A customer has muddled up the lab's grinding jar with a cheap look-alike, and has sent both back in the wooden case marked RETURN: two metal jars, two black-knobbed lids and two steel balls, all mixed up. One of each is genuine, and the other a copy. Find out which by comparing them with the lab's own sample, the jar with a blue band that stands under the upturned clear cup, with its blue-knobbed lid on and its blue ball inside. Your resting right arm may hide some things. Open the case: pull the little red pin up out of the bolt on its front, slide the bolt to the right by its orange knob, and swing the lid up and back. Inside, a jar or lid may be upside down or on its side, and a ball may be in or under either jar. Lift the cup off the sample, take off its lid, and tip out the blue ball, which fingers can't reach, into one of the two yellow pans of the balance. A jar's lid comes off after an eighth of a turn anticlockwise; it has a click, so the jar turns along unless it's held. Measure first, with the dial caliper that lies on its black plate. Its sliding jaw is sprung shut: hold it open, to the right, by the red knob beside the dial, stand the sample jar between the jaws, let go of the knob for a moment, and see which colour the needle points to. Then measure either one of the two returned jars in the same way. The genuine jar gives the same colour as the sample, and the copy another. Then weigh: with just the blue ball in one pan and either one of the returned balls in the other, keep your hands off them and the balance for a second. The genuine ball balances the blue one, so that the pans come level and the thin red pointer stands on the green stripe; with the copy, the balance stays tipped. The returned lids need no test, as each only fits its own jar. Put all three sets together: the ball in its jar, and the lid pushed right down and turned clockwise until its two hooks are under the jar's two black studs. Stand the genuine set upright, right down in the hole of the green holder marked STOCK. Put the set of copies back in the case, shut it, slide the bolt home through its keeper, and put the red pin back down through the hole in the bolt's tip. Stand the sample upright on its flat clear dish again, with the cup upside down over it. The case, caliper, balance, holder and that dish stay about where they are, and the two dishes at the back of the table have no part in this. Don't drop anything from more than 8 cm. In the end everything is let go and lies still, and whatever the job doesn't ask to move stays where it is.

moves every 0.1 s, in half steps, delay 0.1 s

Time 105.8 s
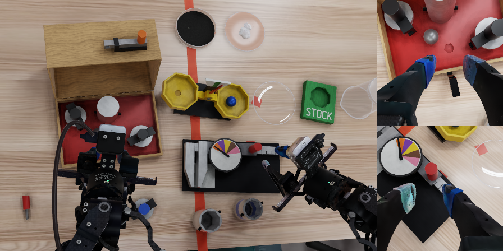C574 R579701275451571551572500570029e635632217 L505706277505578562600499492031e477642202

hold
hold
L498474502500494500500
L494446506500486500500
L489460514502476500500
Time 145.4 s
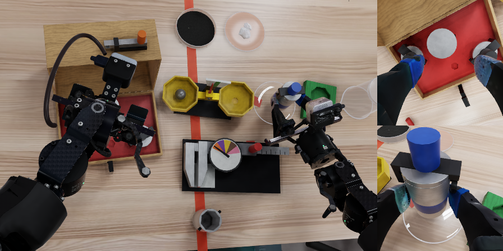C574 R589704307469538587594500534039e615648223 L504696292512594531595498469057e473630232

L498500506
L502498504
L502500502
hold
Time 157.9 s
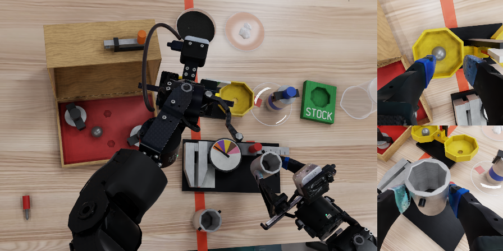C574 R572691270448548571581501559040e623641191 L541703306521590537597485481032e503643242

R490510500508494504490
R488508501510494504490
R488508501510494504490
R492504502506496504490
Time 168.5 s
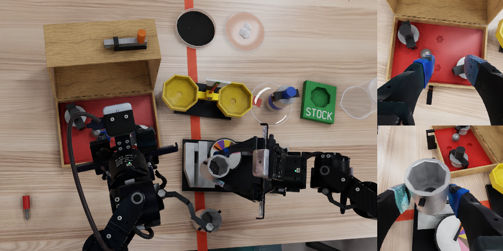C574 R548693267409541508508500600040e624639230 L507692285488575565596493526034e487649204

L459526512492458502500e586534506
L476516507496474498500
L478514507496480498500
L474514509496476502500
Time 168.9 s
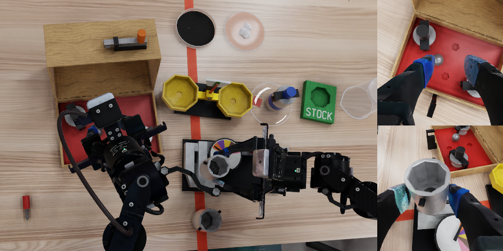C574 R548693267409541508508500600040e624639230 L501696287474577558588495546034e500655205

L475514511496474502500e553510519
L488510503498484498500
L486508501498488500500
L484508503498488500500
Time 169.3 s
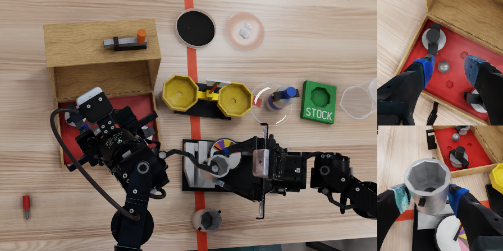C574 R548693267409541508508500600040e624639230 L497698289466578553582497557034e507656208

L486508505498486500500e539502516
L484506505498484502500e543502516
L490510504496484498500
L486508501496486500500
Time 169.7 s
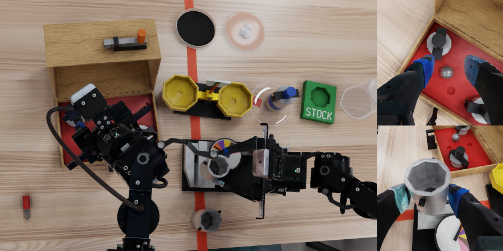C574 R548693267409541508508500600040e624639230 L495699290461578549577498564034e512656211

L490504500498492500500
L496502500e512500503
Le512500501
hold
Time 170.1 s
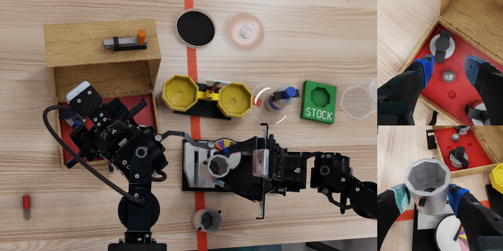C574 R548693267409541508508500600040e624639230 L493700291459579546574499568034e514656213

hold
hold
R501480478500508498490 L490514500500498502500
R502460456498514498490 L484526499500496502500
R501454440498514498490 L484530499498496502500
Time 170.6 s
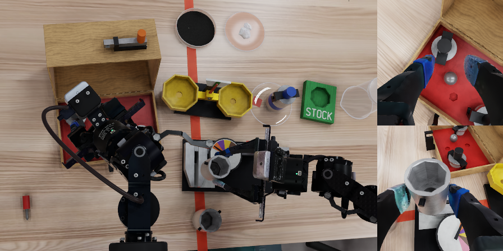C574 R549690265410542512513499599040e626638228 L492702291458578546573500568034e514656213

R498474462498506500490 L484532509
R497490484 L481536519
L485528513
L490520508
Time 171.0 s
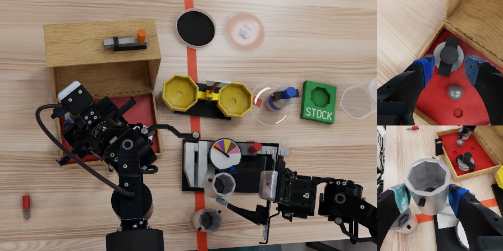C574 R549686259410542515517501599040e631635223 L489707293457578545572500569034e514656216

L494508504
L496502502
L496500500500500500466
L496498500500500500466
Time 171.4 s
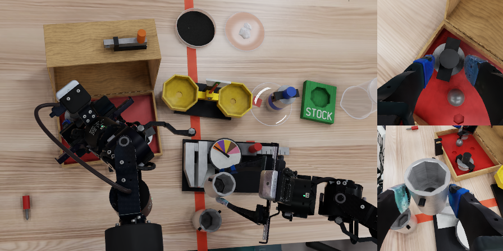C574 R549686259410542515517501599040e631635223 L488710294457579544572501569028e514655218

L496498500500500500480
L496500500500500500481
L498500500500500500481
L498498502502500500481
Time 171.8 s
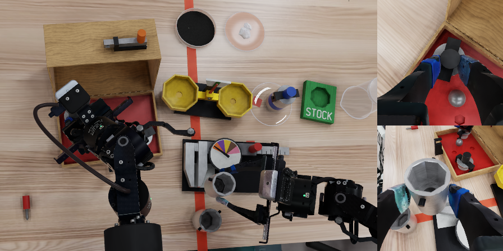C574 R549686259411542515517501599040e631635223 L488710293457579544572501569020e514655218

L500492500
L500486498
L498468502
L496460498
L516458491500516500490e499504474
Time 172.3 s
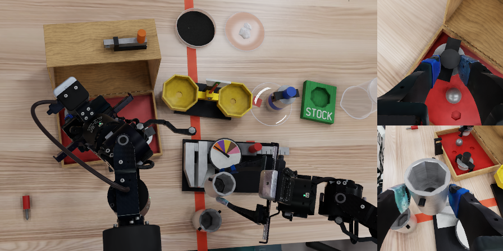C574 R549686259411542515517501599040e631635223 L488706294458579545572499569020e513656217

L539464482498532496490e496506458
L547468474496536494490
L547466476498538496490
L543464478500538498490
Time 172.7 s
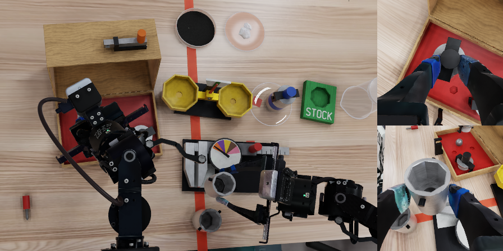C574 R549686259411542515517501599040e631635223 L495699291471581550585497553020e512656210

L547466476498538496490
L549466476498538494490
L549466476498540494490e457492478
L549466476498540494490e455492482
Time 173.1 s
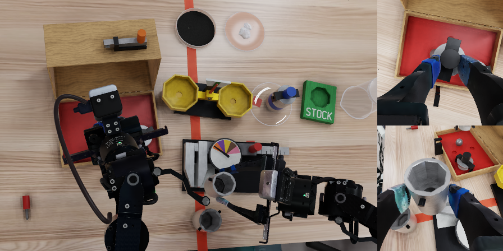C574 R549686259411542515517501599040e631635223 L503693287486583554595496531020e508656205

L547466476498540496490
L551466476498538494490
L549466476498538494490
L549466474498538494490
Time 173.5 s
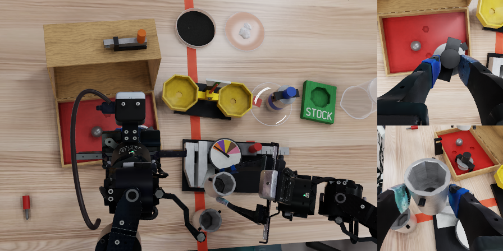C574 R549686259411542515517501599040e631635223 L514685281507584554600491501020e500655202

L549468474498538494490
L549468474498538492490
L549466476498538494490e465490518
L547464478498540494490e459486526
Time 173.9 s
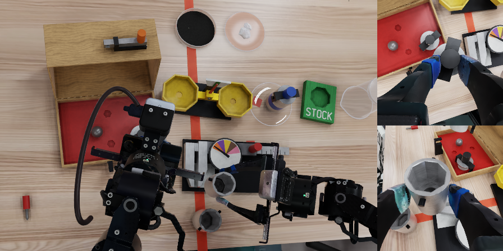C574 R549686259411542515517501599040e631635223 L524679275526585547595485474020e496654203

L547462480498540494490
L547464478500538494490
L551464478500538494490e470486537
L549468476498538494490e466480542
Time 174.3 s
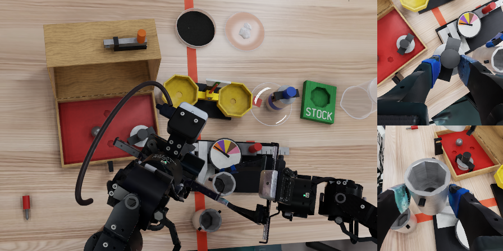C574 R549686259411542515517501599040e631635223 L534672270542584535584480449020e491652208

L545470478498538494490
L551474474498538494490
L549480478500536494490
L535486486500524494490e480482533
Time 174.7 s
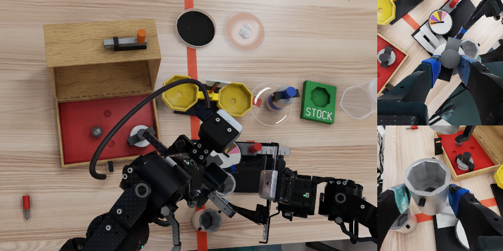C574 R549686259411542515517501599040e631635223 L542668266551583523569477431020e488649215

L527494487498518496490e473476531
L521500489498516500490
L527498487498516498490
L525498489498514496490
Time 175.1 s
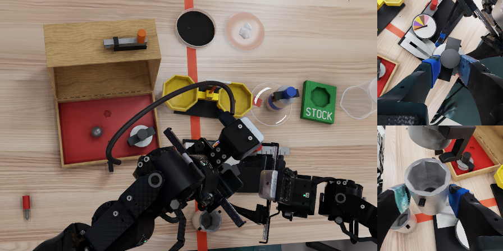C574 R549686259411542515517501599040e631635223 L548666262556581514556474421020e485647221

L520498491498512496490e483480523
L512500495498508498490e475474525
L500508502
L502514500
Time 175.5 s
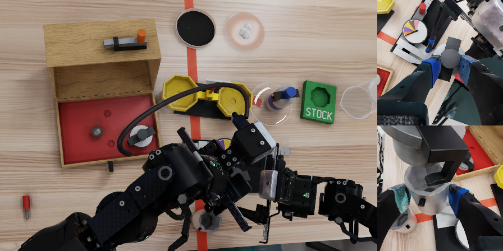C574 R549686259411542515517501599040e631635223 L552665261559580508548473417020e483644224

L502516500e484486505
L500514498e480482507
L496508502
hold
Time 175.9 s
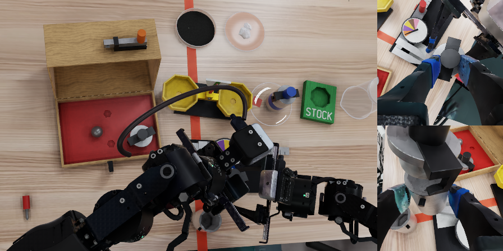C574 R549686259411542515517501599040e631635223 L552668260559580508548473417020e480642225

hold
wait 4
L500506500502498500490
L498512500
L496516500500498502490
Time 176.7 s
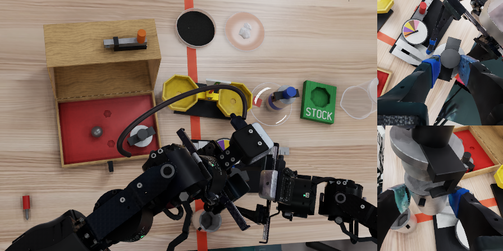C574 R549686259411542515517501599040e631635223 L552668261560580509549473417020e480642225

L496518498
L498516498e490492502
L498516498e490490502
L494514502
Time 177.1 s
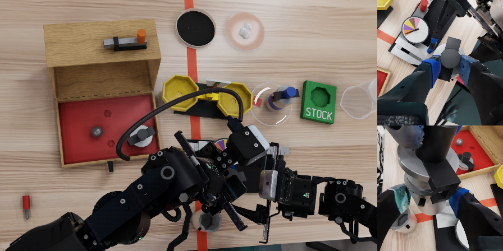C574 R549686259411542515517501599040e631635223 L552671261559580509550472418020e479641225

L498506508
L498504510
L498506508
L498510504
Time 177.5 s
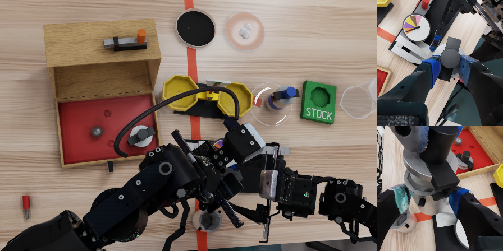C574 R549686259411543516517500598040e631635223 L552673261559580508550472418020e479641225

L498512500516500505490
L498512496530500509490
R498496496 L498510494526498509490
R498496496 L498508492522498507490
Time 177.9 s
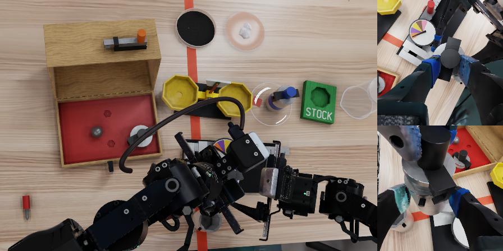C574 R549686260411543517518500598040e631635223 L552674261557580518550483415020e478641223

R498496498 L498510492524500507490
R496496498 L498512490526500509490
R496496498 L498510492514500507490
R496496498 L496506494
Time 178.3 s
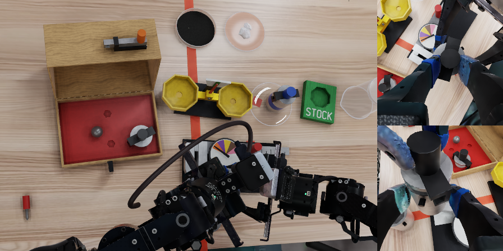C574 R550686260411543516518500598040e631635223 L553675260554578531550499413020e477641219

L498502498
hold
hold
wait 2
R500500502500496500490 L500502498500514500490
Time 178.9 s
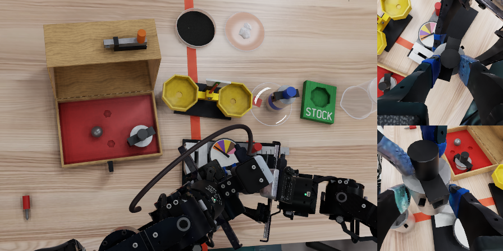C574 R549685260411542516517500598040e631635223 L552676260553579531550500413020e477641219

R500500502500490500490 L500502496500530500490
R500498504502488500490 L498502500500538502490
R500496506502488500490 L498500506502536500490
R500498504502488500490 L498500504500536500490
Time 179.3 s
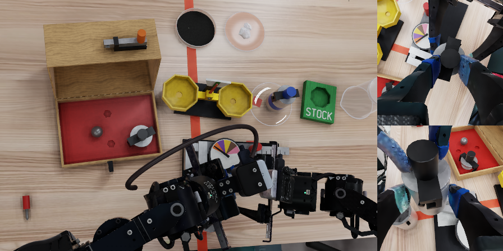C574 R549686258410543510512501599040e631635224 L552676259557579522534501406020e476640221

R500498504502488500490 L498502502498536502490
R500498504500488500490 L498500502500536502490
R500498504500488500490 L500500504500536500490
R502498504500494500490 L500502504500520500490
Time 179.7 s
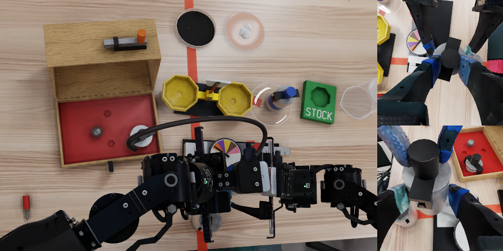C574 R549686259410543502502501600040e630635226 L552676259561579504506501400020e476637226

L500502500500508500490
L500502494
L500500494
L500500496
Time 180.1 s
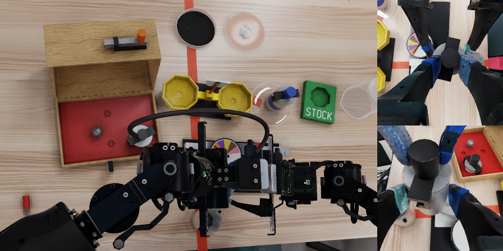C574 R549686259410543501501500600040e630635227 L552676259562578501502500400020e476637227

hold
hold
hold
hold
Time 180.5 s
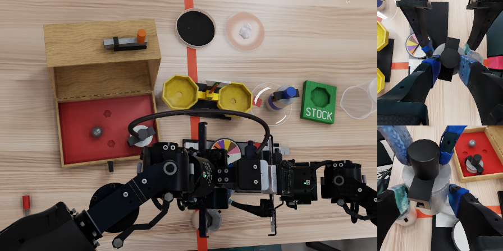C574 R549686259410543500500501600040e630635227 L552676259562578500500500400020e476637228

hold
L500502500500500502531
L500502500500500502531
R500500504 L500500500500500500525
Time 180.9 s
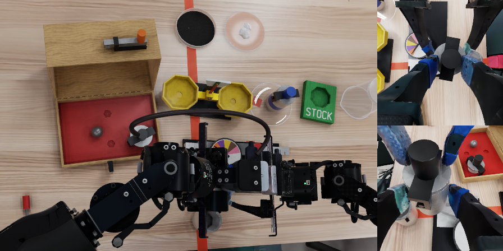C574 R549686258410543499499501600040e630635227 L552676259562579500499500400034e476637228

R500500506 L500498502500498500507
R502504504
R502504502
R502504500
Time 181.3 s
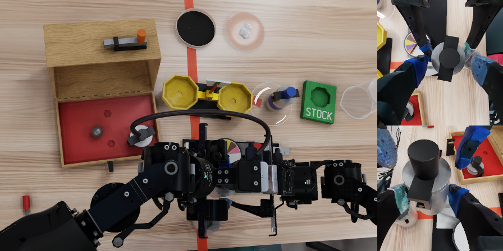C574 R549686259410543499500501600040e630635227 L552677259561579499499500400050e476637228

L498484502
L496470502
L494452502
L492444504
